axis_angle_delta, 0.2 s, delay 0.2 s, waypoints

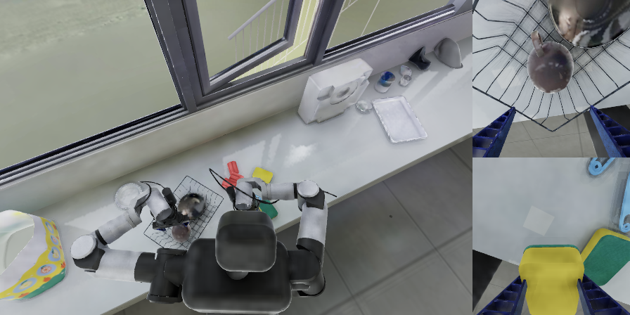R 261 -70 81, -10 -11 -99, 82 -57 -2, 57. L 187 303 154, -11 -3 -99, 24 -97 0, 97. Camera -9 -16 1326, 44 3 -90, 2 -100 -2

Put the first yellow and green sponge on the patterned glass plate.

right position: 0.4 0.4 0.4; rotation: 0.34 0.29 -0.89 2.3; gripper: 4.6
left position: 0.2 -0.2 0.2; rotation: -0.15 -0.19 -0.97 1.5
